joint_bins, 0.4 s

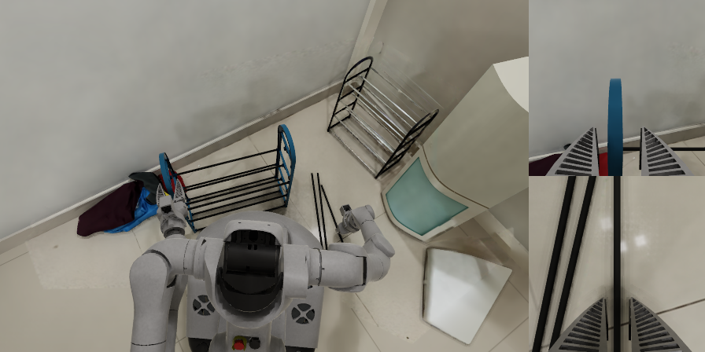R joints -35 -42 -41 -54 31 -43 19, 368 -419 35, 11 4 -99, 32 -95 0, 29. L joints 126 -3 -4 -163 -8 16 18, 329 358 541, 88 34 -34, 36 -93 0, 57. Camera -154 -24 1618, 46 2 -89, 8 -100 2

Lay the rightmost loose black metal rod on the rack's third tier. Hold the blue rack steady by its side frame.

130 131 126 135 126 132 130 61 127 128 127 128 127 129 128 120
